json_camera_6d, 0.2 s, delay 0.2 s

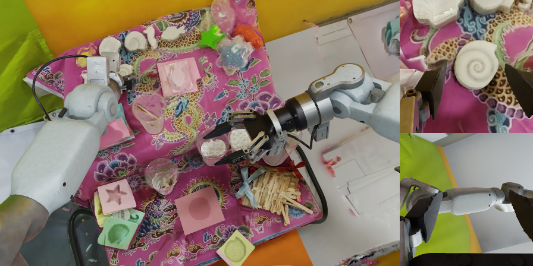R 26 34 804, -92 39 2, 28 69 -67, 70. L -212 -160 1087, 2 -35 94, 100 4 -1, 61. Camera 1062, 0 -40 -91
{"right": {"position": [0.026, 0.034, 0.804], "rotation": [0.271, 0.615, 0.740, 0.276, 0.687, -0.672], "gripper": 0.070}, "left": {"position": [-0.212, -0.160, 1.087], "rotation": [0.036, -0.935, -0.353, 0.999, 0.043, -0.010], "gripper": 0.061}}

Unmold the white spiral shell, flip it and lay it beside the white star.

{"right": {"position": [0.026, 0.034, 0.804], "rotation": [0.273, 0.615, 0.740, 0.274, 0.687, -0.673], "gripper": 0.070}, "left": {"position": [-0.217, -0.159, 1.013], "rotation": [0.033, -0.934, -0.357, 0.999, 0.041, -0.014], "gripper": 0.062}}
